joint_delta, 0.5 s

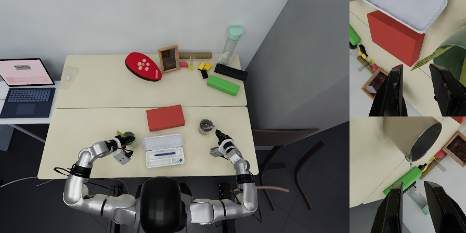R joints -10 -73 4 2 -54 -28 19, 340 -262 111, 78 21 -59, 27 73 63, 23. L joints -48 88 -25 -6 5 -45 -53, 282 159 179, 43 -50 -75, -26 73 -63, 28. Camera 73 -30 1009, 36 -1 -93, 1 -100 1

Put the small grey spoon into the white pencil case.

R500500500500500500500501 L691564687367761573656501
